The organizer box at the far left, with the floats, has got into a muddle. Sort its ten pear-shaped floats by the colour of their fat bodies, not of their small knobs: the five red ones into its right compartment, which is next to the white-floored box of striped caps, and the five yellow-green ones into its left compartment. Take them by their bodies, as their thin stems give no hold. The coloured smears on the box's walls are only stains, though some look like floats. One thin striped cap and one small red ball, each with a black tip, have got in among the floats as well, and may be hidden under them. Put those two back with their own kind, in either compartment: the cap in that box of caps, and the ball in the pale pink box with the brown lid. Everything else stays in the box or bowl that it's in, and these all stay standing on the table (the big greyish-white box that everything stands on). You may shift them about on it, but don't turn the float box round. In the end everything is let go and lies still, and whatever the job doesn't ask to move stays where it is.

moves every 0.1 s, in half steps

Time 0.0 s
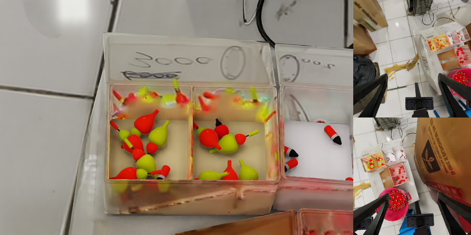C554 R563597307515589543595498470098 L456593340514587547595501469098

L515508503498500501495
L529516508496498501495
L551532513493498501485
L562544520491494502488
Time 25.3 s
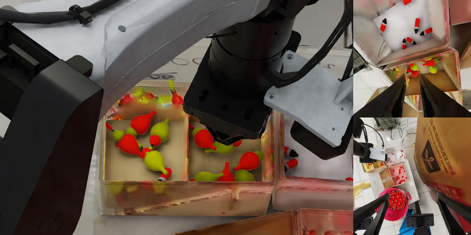C554 R563597307515589543595498470098 L522660369500599513461512409029

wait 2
L502512499
L503522500
L501532502
L502536503
L504534505
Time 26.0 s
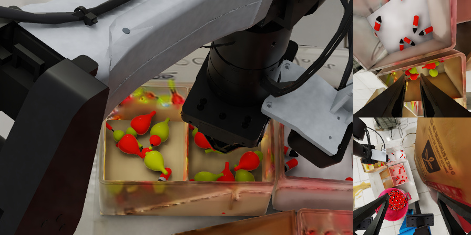C554 R563597307515589543595498470098 L522663368500599512461511409029

L505530506
L505526506
L502522506
L502520506
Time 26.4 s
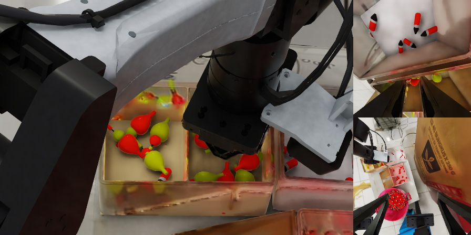C554 R563597307515589543595498470098 L522666369500599512461511409029

L501520504
L501520504
L500520503
L500516503
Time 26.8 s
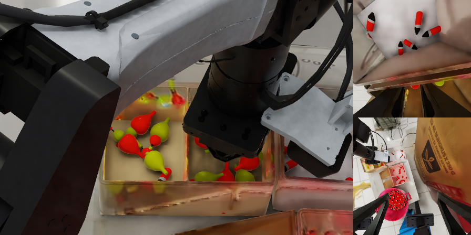C554 R563597307515589543595498470098 L523668369500599513461512409029

L498512501
L498510501499500498495
L498510501499500498495
L498510501499500498493
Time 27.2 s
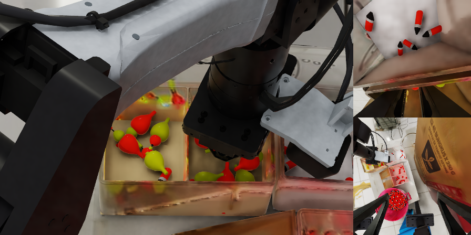C554 R563597307515589543595498470098 L523668369500599513460512409024

L500508500499500498493
L500506500499500498493
L500504500499500498493
L502502499499500498493
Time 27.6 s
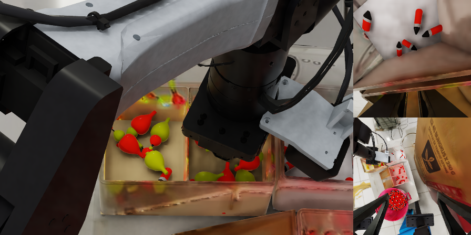C554 R563597307515589543595498470098 L523669369500599513460512409020

L500504497499500498495
L502502496499500498495
L502504496497500500506
L502504496
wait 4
L502490499
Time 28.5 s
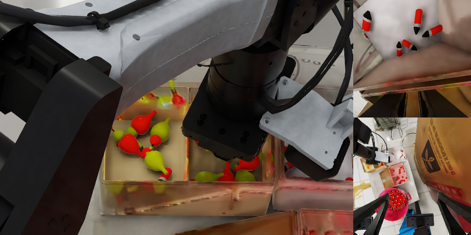C554 R563597307515589543595498470098 L523669369500599513460512409020

L502478496
L501458494
L498436491
L495412494
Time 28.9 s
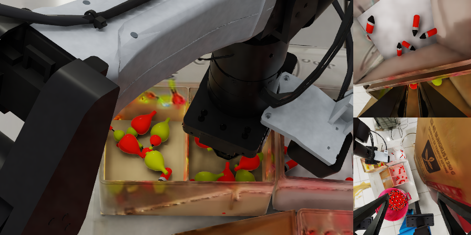C554 R563597307515589543595498470098 L523666368501599510460510409020

L494394492
L493402491
L490416487
L488442484
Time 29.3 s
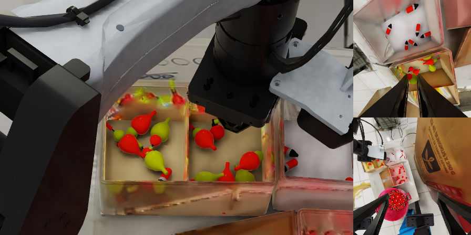C554 R563597307515589543595498470098 L523656369502599511461511409019

L490456487
L493466491
L495468497507498502500
L498466497507498502500
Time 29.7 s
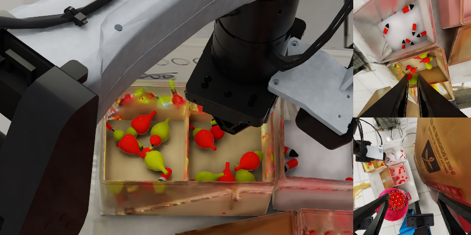C554 R563597307515589543595498470098 L523655367501600509460509409019

L497466500508498501500
L497468500508498501500
L497468505508498501500
L495468507507498499500
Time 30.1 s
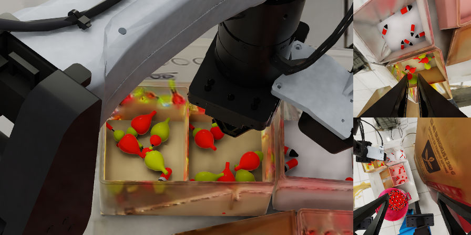C554 R563597307515589543595498470098 L523655367499600510460509409019

L497470505506498498500
L498478504
L498488504
hold
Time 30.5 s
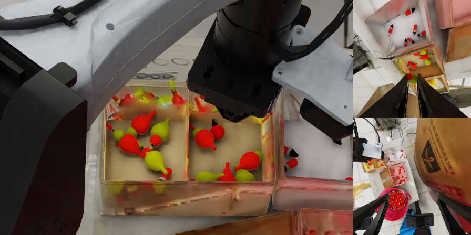C554 R563597307515589543595498470098 L523650367501599513461512409019

L500508503
L498510501
L500510500
L501510502
L501510502
L500508500
L503508500
L502508499
L502508499
L486498496497494500500
L473488491494488499500
L447480481492476499500
L426464474489468496500
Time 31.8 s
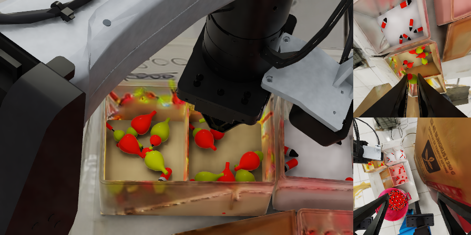C554 R563597307515589543595498470098 L518652365497600508466507406019

L427450476492468493500
L433468479494466492500
L438500473492464493500
L445524469489468496500
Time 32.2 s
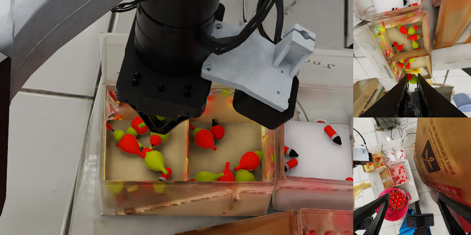C554 R563597307515589543595498470098 L505650361496600502483502401019

L468542482492468496500
L488542497497470492500
L497540500499472493500
L503524500499480493500
